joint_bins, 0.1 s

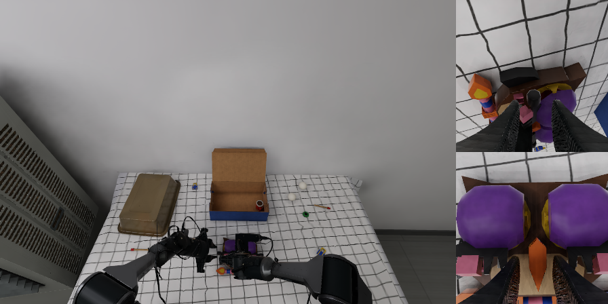R joints 70 107 -61 -33 46 94, 203 2 57, 38 -1 -92, -3 -100 0, 26. L joints -24 83 -30 -58 29 -60, 217 106 76, 19 -50 -85, 97 -3 23, 26. Camera -67 48 936, 69 1 -73, 1 -100 0

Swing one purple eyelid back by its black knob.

128 128 128 128 128 128 67 128 128 128 128 128 128 65
